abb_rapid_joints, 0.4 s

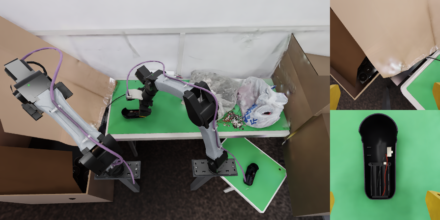R joints 42 121 96 -49 -22 -50, 308 127 95, -5 45 -89, 100 10 0, 93. L joints 48 72 95 -80 0 0, 183 429 328, 36 39 -85, 74 -67 0, 92. Camera -194 20 899, 51 -2 -86, -3 -100 1
T_ROB_R: MoveAbsJ [41.9,120.6,96.3,-49.0,-21.6,-50.4], vmax, fine, tool0;
T_ROB_R: g_MoveTo 92.8;
T_ROB_L: MoveAbsJ [47.7,72.4,94.7,-80.3,0.0,-0.3], vmax, fine, tool0;
T_ROB_L: g_MoveTo 92.5;

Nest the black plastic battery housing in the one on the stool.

T_ROB_R: MoveAbsJ [44.6,123.7,96.1,-44.9,-20.7,-47.8], vmax, fine, tool0;
T_ROB_R: g_MoveTo 93.0;
T_ROB_L: g_MoveTo 92.9;
